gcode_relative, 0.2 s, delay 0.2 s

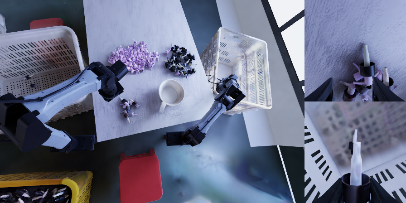R 378 -722 225, 10 -17 -98, -62 -78 7, 29. L 241 92 514, 1 -2 -100, 60 -80 2, 44. Camera 29 -15 1157, 26 -15 -95, -4 -99 14

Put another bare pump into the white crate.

T1 G91 G1 X1.2 Y-1.0 Z-10.6 A-0.1 B-0.1 C-0.9 S18.7
T2 G91 G1 X-4.1 Y-12.6 Z-4.1 A0.2 B0.3 C-0.1 S44.5
